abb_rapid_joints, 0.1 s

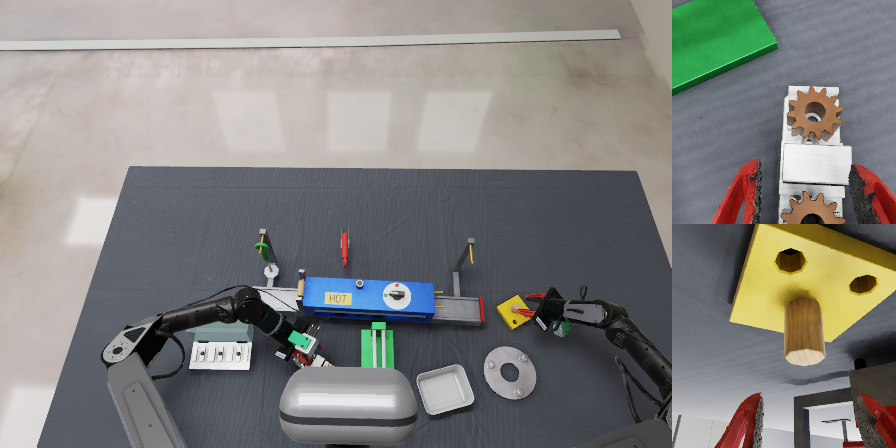R joints 17 106 -94 -153 41 -58, 446 -490 78, 37 44 -82, -77 64 -1, 42. L joints -19 139 -68 -15 56 62, 318 87 94, -33 -60 -73, -86 51 -3, 37. Camera 62 -3 1261, 48 2 -88, -1 -100 -2
T_ROB_R: MoveAbsJ [17.3,105.5,-94.4,-153.1,41.4,-57.8], vmax, fine, tool0;
T_ROB_R: g_MoveTo 41.9;
T_ROB_L: MoveAbsJ [-19.4,138.8,-68.1,-14.5,55.5,62.1], vmax, fine, tool0;
T_ROB_L: g_MoveTo 36.6;

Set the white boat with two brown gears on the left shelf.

T_ROB_R: g_MoveTo 42.4;
T_ROB_L: MoveAbsJ [-19.0,138.0,-67.3,-11.6,58.2,60.9], vmax, fine, tool0;
T_ROB_L: g_MoveTo 38.1;
